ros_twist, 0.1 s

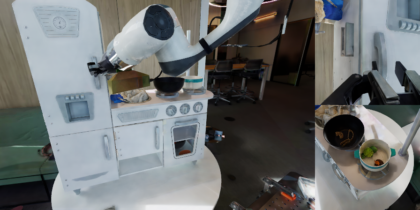R 597 444 393, 91 23 -35, -25 97 -1, 34. Camera -5 536 453, 83 -45 -31, -48 -87 -3

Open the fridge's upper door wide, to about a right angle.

twist: {linear: {x: 0.036, y: 0.008, z: -0.012}, angular: {x: 0.00, y: 0.00, z: 0.00}}
gripper: {position: 0.034}
